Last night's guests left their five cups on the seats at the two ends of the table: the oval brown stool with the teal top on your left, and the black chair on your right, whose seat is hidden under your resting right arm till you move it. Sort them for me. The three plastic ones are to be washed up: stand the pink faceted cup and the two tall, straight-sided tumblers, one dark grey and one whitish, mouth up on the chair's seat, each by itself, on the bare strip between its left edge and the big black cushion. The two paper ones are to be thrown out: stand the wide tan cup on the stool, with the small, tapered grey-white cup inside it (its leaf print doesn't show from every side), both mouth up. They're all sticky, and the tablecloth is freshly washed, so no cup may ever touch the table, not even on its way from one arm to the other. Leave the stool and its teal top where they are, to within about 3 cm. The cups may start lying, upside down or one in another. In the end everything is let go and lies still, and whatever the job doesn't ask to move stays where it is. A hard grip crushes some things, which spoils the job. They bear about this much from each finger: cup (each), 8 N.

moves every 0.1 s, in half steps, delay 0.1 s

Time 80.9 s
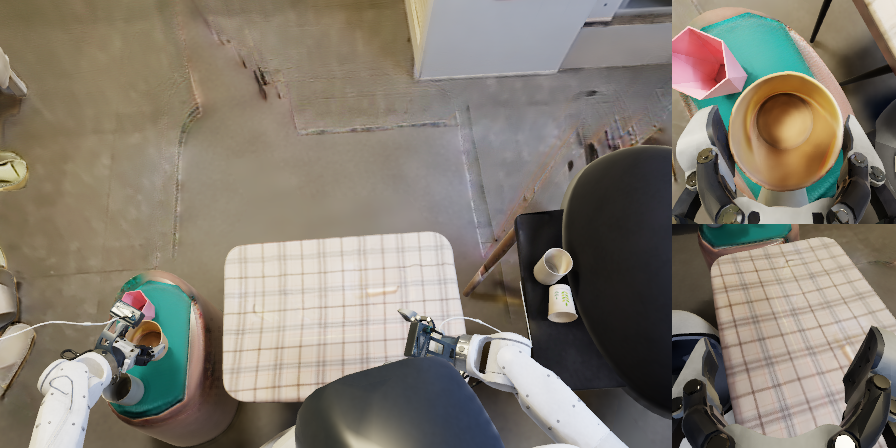C566 R521793315411537527527493596108e624749237 L384826324528577557590501456094e388731229

L492502500
Re504494507
Re504494507
hold
hold
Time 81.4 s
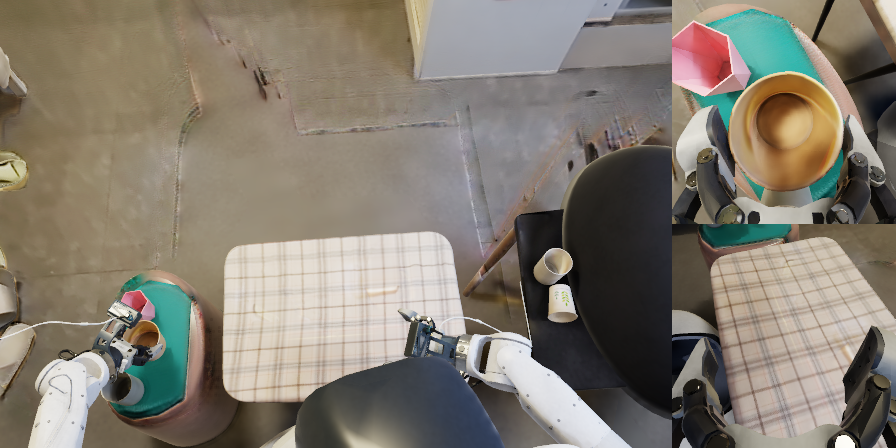C566 R521793315411537527527492596108e624748238 L382826324528577557590501456094e389731230

hold
hold
L500516500
L500530500
L502528499
L500522500
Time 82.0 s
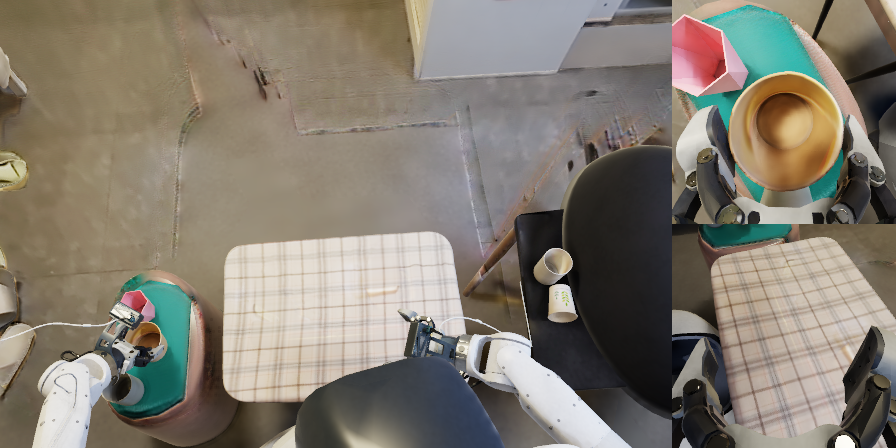C566 R521793315411537527526493596108e624748238 L383830324528577557590501456094e390734231

L500518500
L500518500
L500516500
L500512500
L500512500
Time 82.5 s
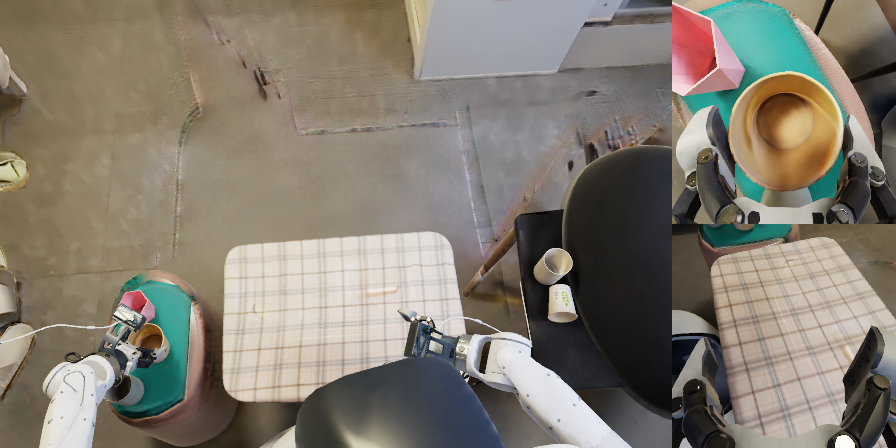C566 R521793315411537527527493596108e624748238 L383834324528577558590501456094e392736233

L500512500
L500512500
L500508498
L502502500
L500500500
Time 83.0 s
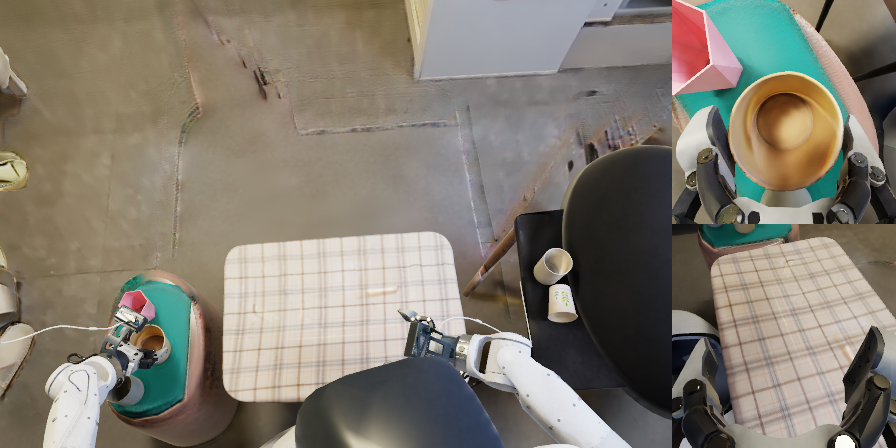C566 R521793315411537527527493596108e624748238 L382836324528577558590501456094e393737235

hold
L500500500500498500520
L500500500500498500520
L500500500500500500513
hold
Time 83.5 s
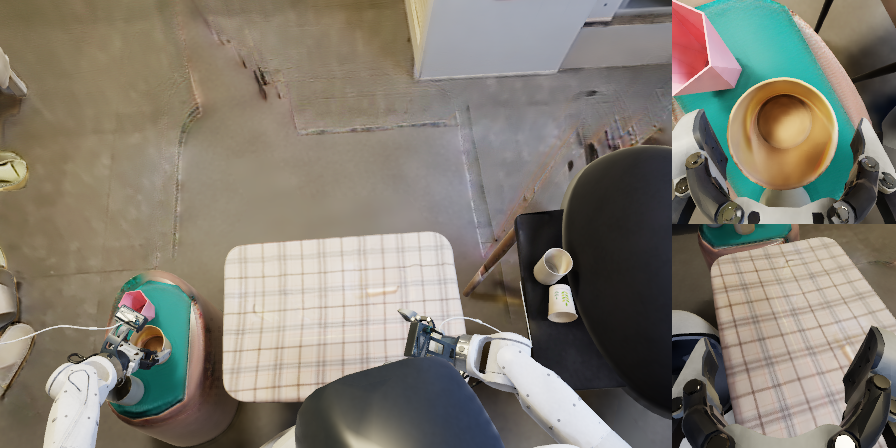C566 R521793315411537527527493596108e624748238 L383836324528577557590500456113e393737234

hold
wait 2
L493480486
L485460469
L474458481508486502500
L473464501516472500500
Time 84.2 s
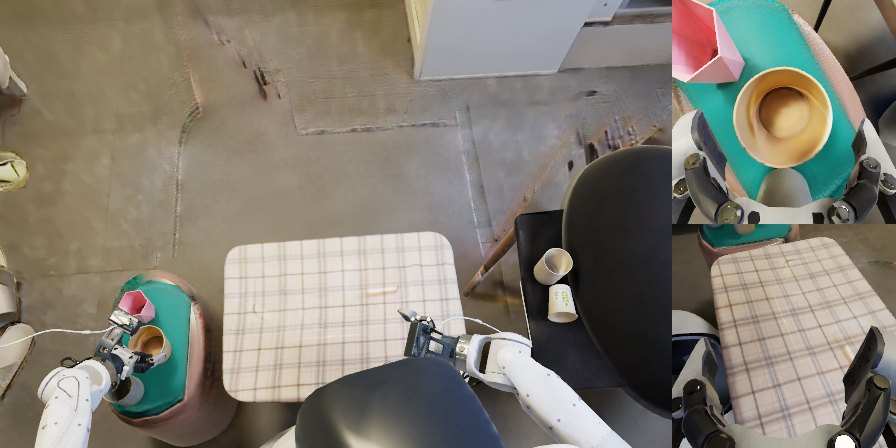C566 R521793315411537527527493596108e624748238 L379830322525575561592502461113e391734229

L482480514517468496500
L482488522517468496500
L488492532519468497495
L487494534519468497495
L495496519511482497495
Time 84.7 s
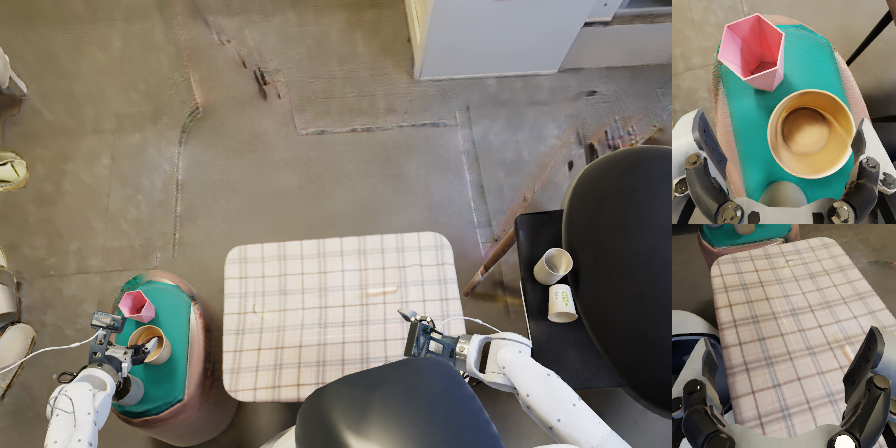C566 R521793315411537527527493596108e624748238 L375826328506563578599503490109e393736223

L494498517511484499495
L488496522513480499495
L493498519511480497495
L492496515506488500495
L493496513506490500495
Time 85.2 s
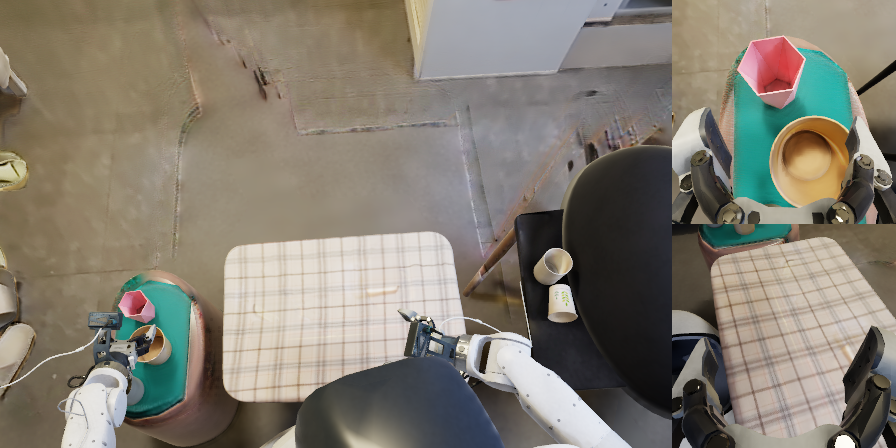C566 R521793315411537527527493596108e624748238 L374826332496556582600502504102e398741223

L492496515508488500495
L492498515509488498495
L492496515509488498495
L490496516508486500500
L495498511504492499500
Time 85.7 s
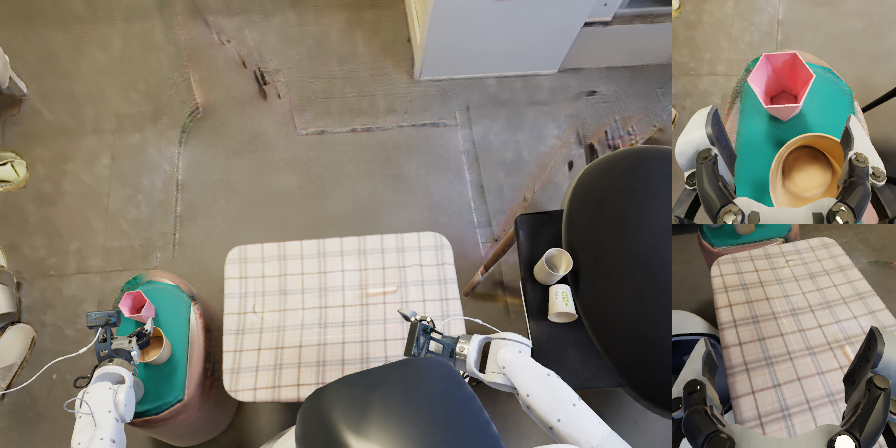C566 R521793315411537527527493596108e624748238 L372826335487551585599501515094e400744224

L499498506
L498498501
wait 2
L495508521
L490520539
L499514531
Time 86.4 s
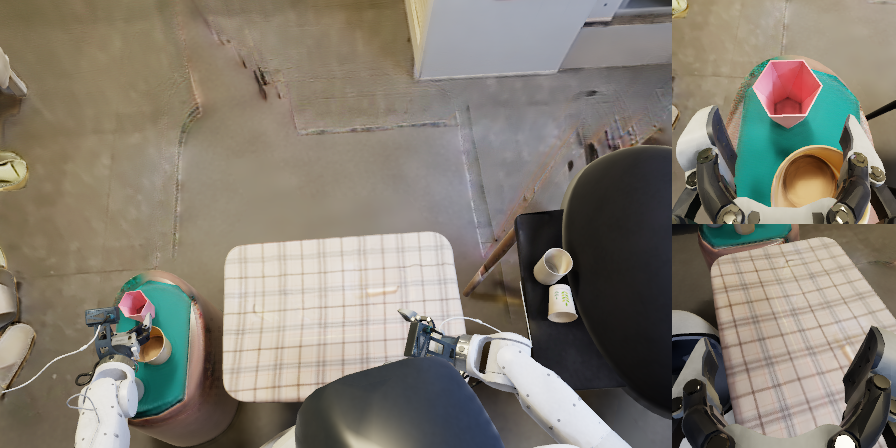C566 R521793315411537527527493596108e624748238 L370827340486550585599500516094e402746228

L500514527
L497516528
L499514529
L498512524
L500510516
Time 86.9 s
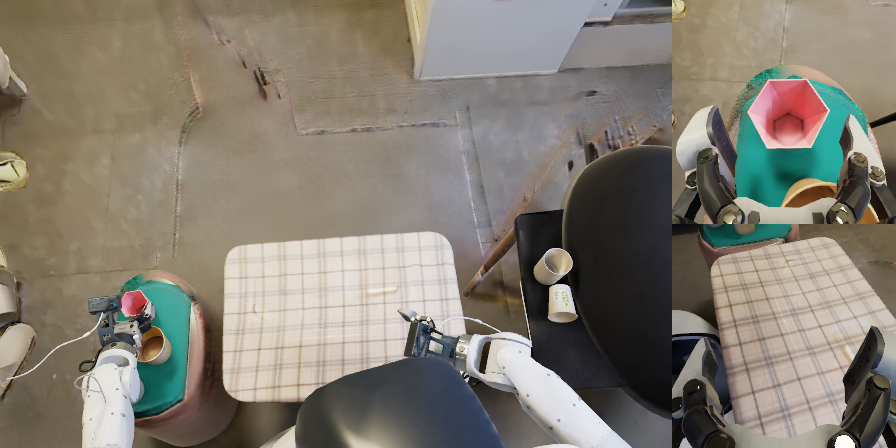C566 R521793315411537527527493596108e624748238 L369831346486550585599500516094e404749237

L503508513500500500495
L503508513500500500495
L503508513500500500495
L501508513500502500495
L503508513500502500495
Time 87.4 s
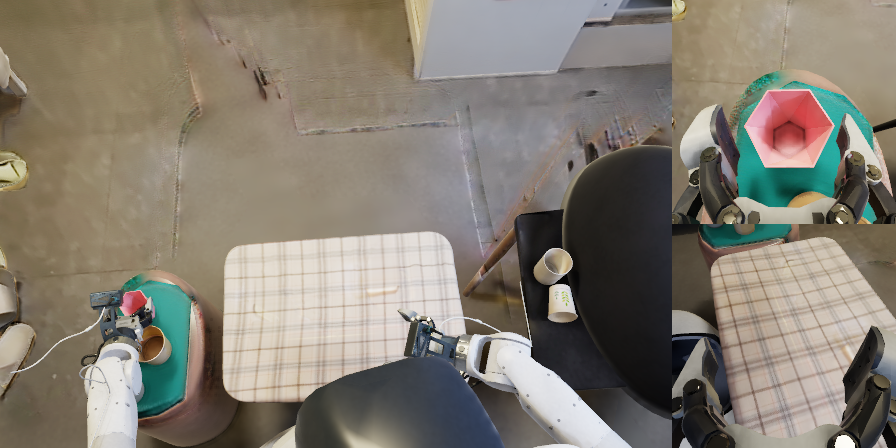C566 R521793315411537527527493596108e624748238 L369833349485550585599501516087e406749242

L501506511500500500495
L505502505500500498495
L504502501500502498495
L504502501500502500495
L502500500500500500495
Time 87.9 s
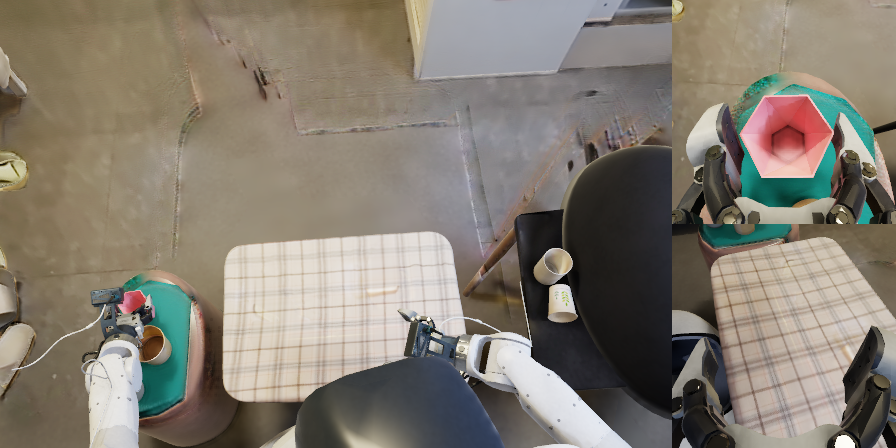C566 R521793315411537527527493596108e624748238 L368833350486550586599500516080e407749245

L504500501500500500495
L502500499500500500495
L499502498498500500508
hold
hold
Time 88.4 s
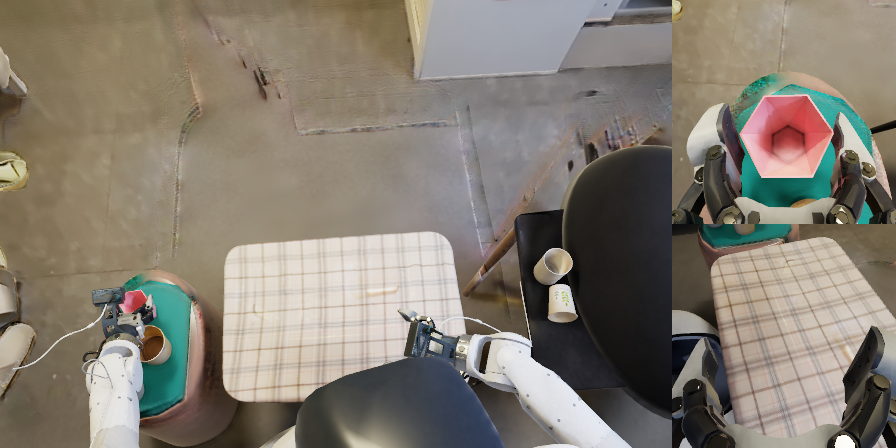C566 R521793315411537527527493596108e624748238 L369833350486550585599500516080e406749243

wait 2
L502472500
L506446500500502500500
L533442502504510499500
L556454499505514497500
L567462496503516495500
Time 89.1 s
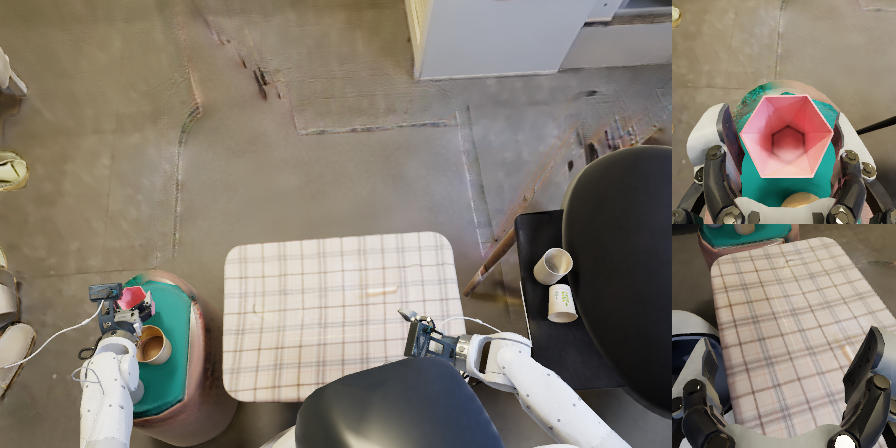C566 R521793315411537527527493596108e624748238 L375824350491550586599498511080e403747236

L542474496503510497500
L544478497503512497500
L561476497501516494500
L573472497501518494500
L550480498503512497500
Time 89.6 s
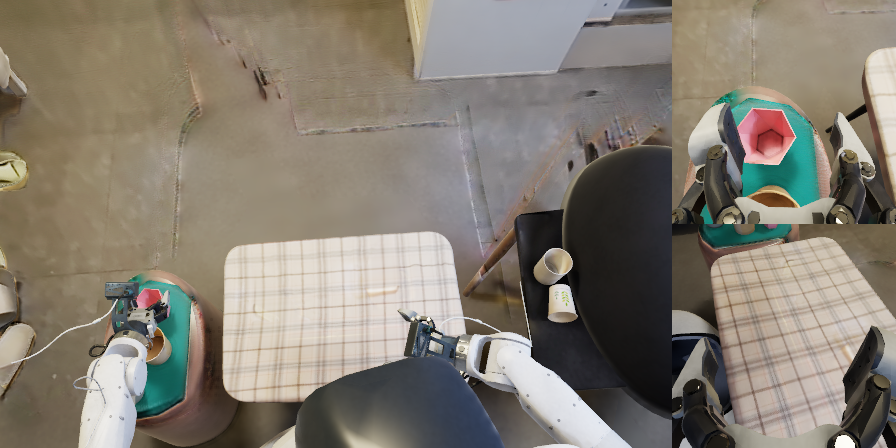C566 R521793315411537527527493596108e624748238 L389817350503548588600495499078e400745229

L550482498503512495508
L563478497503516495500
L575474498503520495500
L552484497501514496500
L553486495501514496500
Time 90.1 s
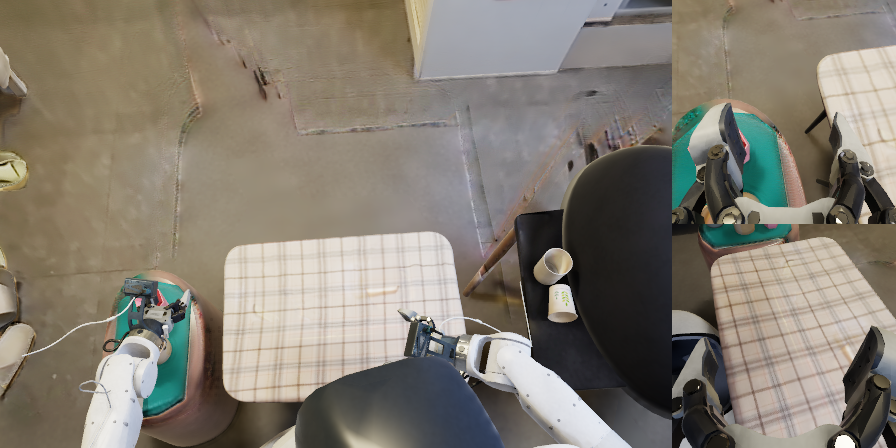C566 R521793315411537527527493596108e624748238 L402812349515545588599491487076e400744226

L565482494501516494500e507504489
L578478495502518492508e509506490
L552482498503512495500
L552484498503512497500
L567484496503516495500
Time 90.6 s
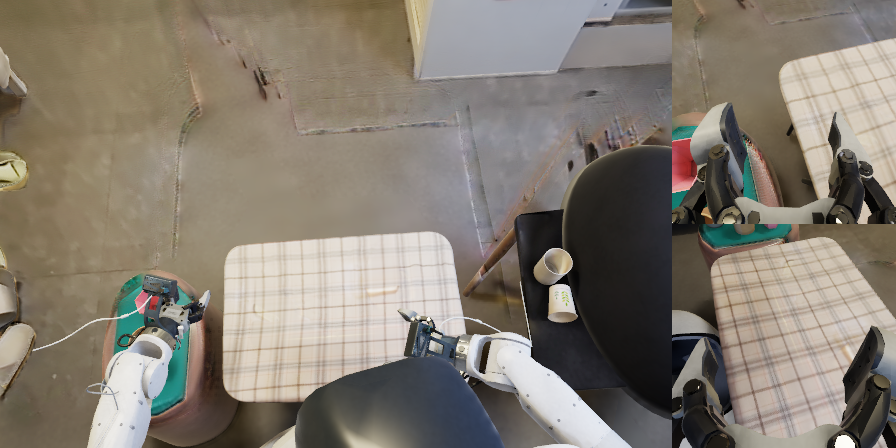C566 R521793315411537527527493596108e624748238 L415807349527543586596488476075e400744225

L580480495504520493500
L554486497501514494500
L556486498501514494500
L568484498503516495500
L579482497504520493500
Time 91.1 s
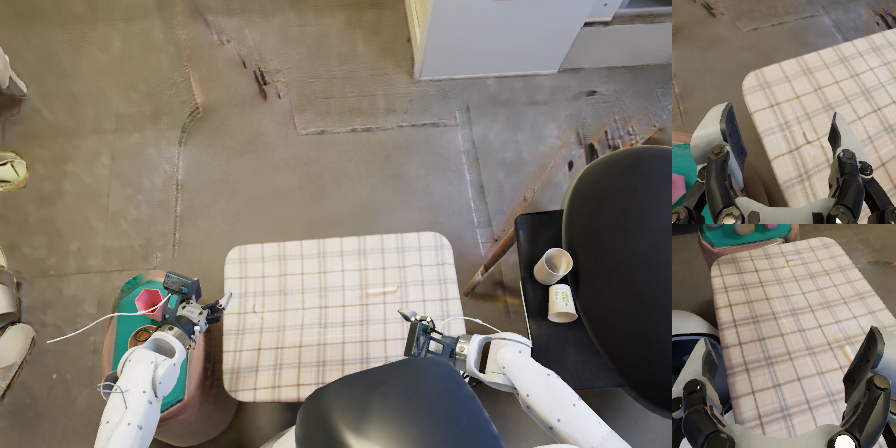C566 R521793315411537527527493596108e624748238 L431804348541540582591484462075e400745225

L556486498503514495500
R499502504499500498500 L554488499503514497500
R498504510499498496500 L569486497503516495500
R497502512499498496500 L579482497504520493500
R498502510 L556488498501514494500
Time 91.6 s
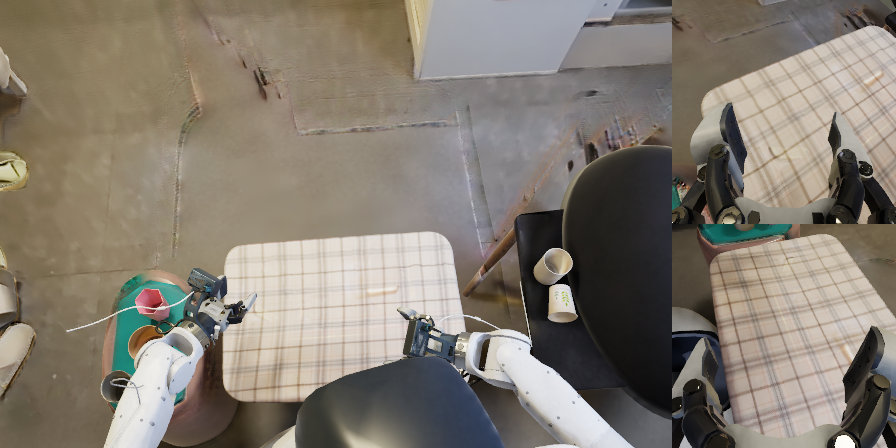C566 R521794316412540526526492596108e624749239 L447800347554536576584481449075e402747228

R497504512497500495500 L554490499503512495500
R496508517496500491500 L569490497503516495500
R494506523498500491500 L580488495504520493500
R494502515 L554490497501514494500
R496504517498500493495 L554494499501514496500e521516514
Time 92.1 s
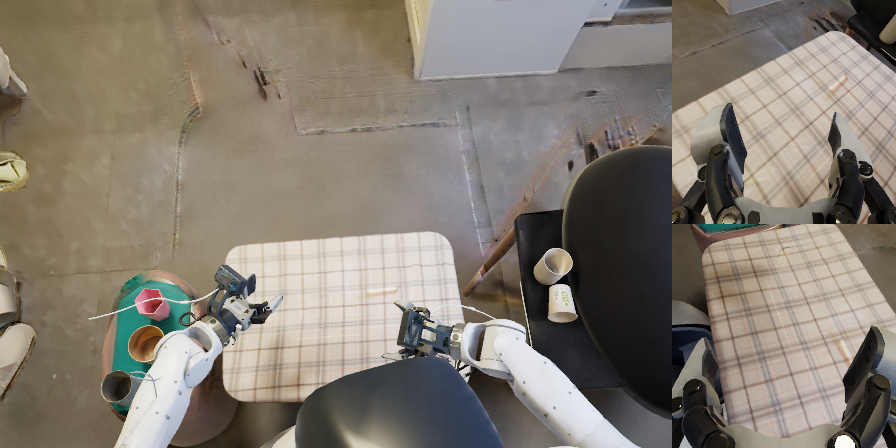C566 R521795320414545526525493596108e622751243 L462798346564532570576479439075e405749231

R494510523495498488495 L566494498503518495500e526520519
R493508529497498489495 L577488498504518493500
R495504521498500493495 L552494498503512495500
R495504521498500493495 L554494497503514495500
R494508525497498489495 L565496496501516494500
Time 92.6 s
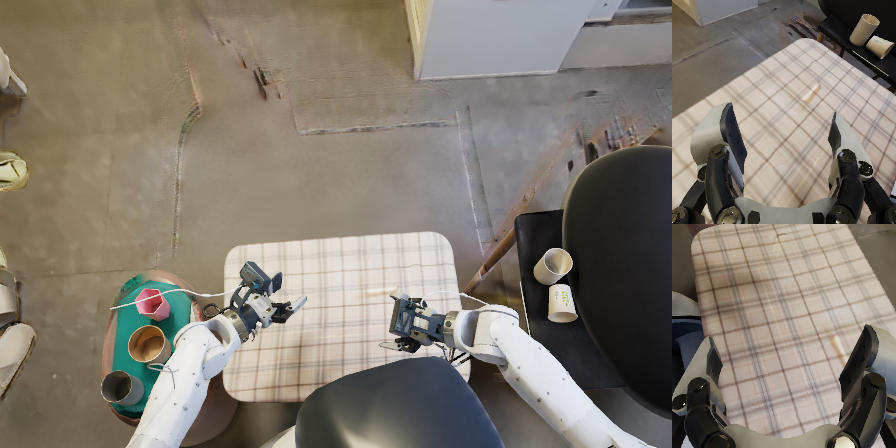C566 R520797325419553523524494597100e619754249 L476797345574528561567478429075e410753236

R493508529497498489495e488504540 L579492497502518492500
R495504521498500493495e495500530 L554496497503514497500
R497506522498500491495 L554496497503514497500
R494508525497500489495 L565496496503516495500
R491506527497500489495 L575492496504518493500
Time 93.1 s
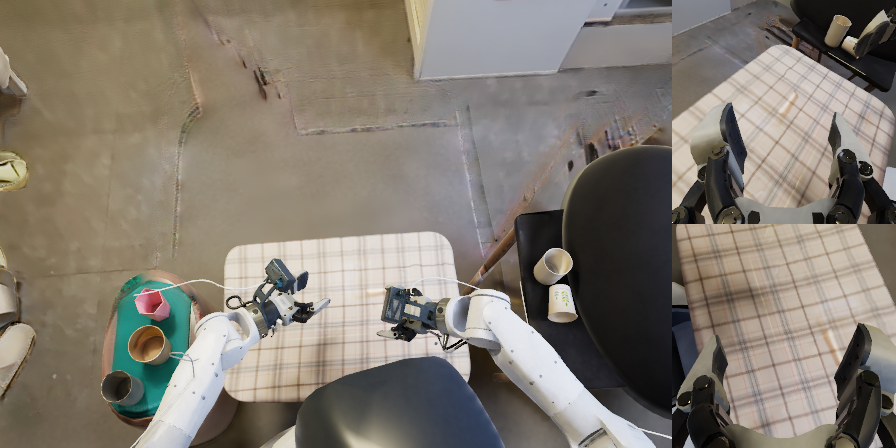C566 R519799331424562521523495597092e616755256 L492796344583523551556477420075e415755242

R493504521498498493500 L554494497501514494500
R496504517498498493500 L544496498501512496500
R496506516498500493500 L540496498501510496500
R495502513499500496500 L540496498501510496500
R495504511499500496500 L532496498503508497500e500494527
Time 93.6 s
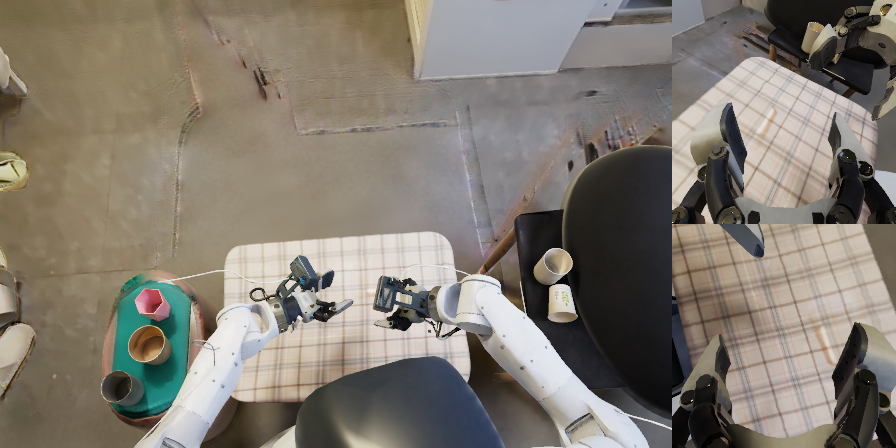C566 R518800335428567519522496598089e612756262 L503795344588519543546476415075e420756248

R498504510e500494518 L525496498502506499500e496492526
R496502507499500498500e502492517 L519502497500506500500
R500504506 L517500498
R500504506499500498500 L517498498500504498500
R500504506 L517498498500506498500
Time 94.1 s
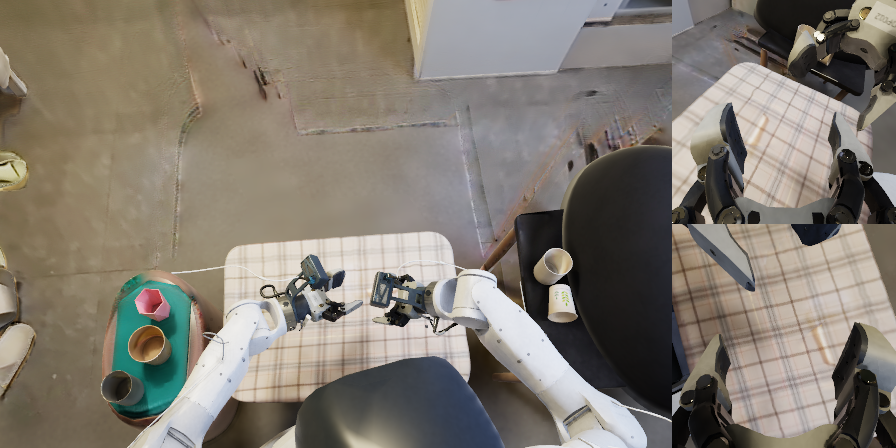C566 R518801337430569519522496598089e611755265 L508795344590518540543476413075e421756252

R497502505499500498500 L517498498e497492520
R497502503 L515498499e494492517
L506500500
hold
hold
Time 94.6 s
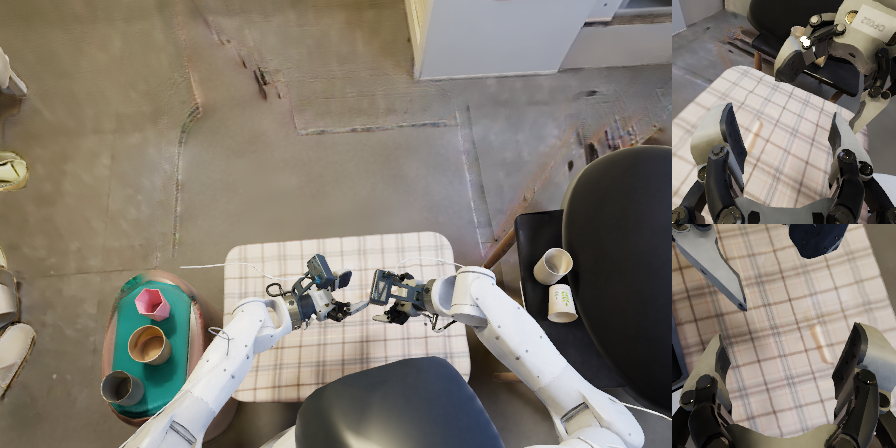C566 R518801338431570518522496598089e611755266 L511795343591517537541476412075e420755254

hold
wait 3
L476496490502502500514
L451492482
L434500482498496501495
L432508485495490503495
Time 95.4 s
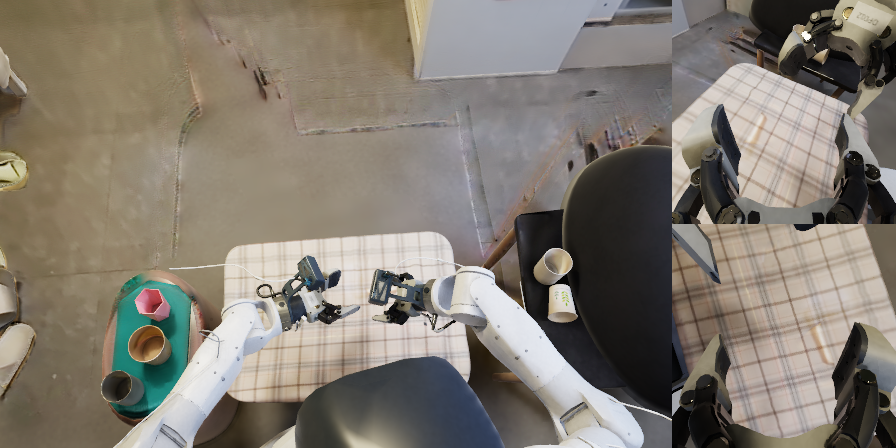C566 R517801338431570518522496598089e611755266 L502794342591517539542476412083e415753252

L429512487496488507495
L454508493499492506495e467484484
L456508495497492503514e470482486
L444514494497490505516
L429518495496486509511
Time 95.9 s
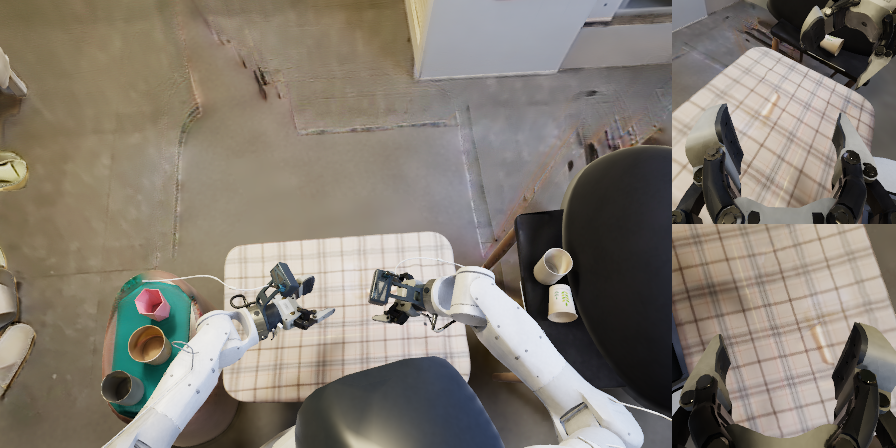C566 R517801338431570518522496598089e611755266 L487797340586523546551476417091e407749246

L454512495497492505500
L456512495497492505500
L441516498494488507500
L426520498494484509500
L453512497497490505500
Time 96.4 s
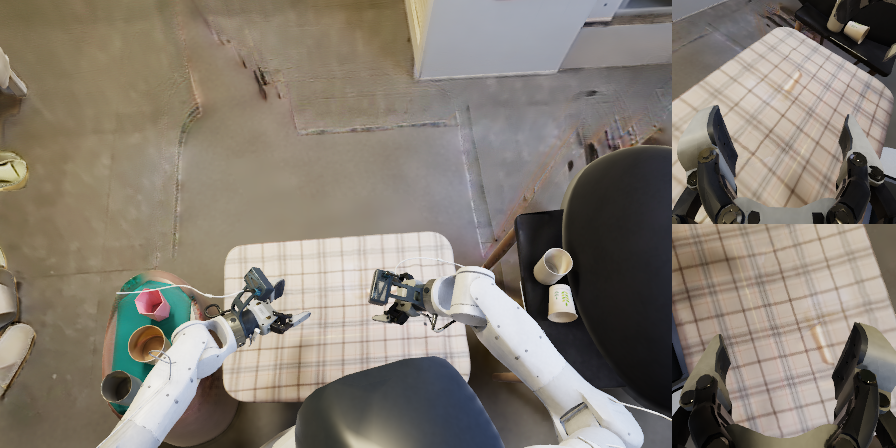C566 R517801338431570518522496598089e611755266 L472800340578530554561476425093e401745240

L456512495497490505500
L441516498496486507500
L426522498496484509500
L453514497497492505500
L453512497497490505500
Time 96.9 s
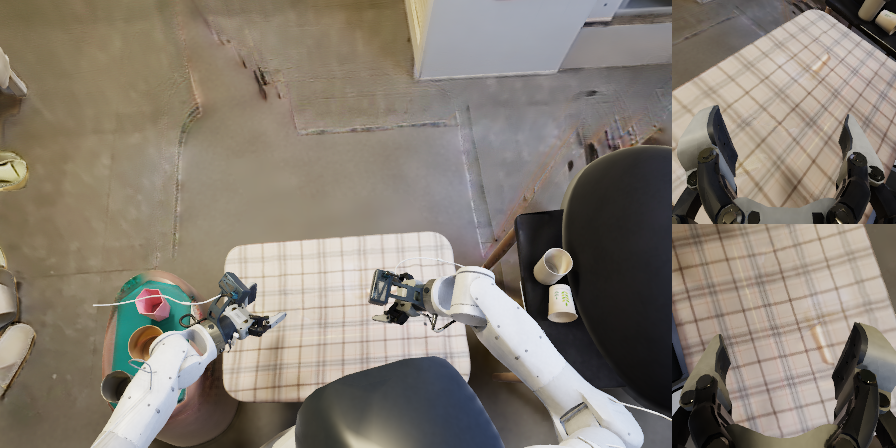C566 R517801338431570518522496598089e611755266 L459804340571536561570478432093e396741236

L438516499496486507500
L429520497494484509500
L453514497497490505500
L453516497496490507500e500498484
L438518499494486507500e498496483
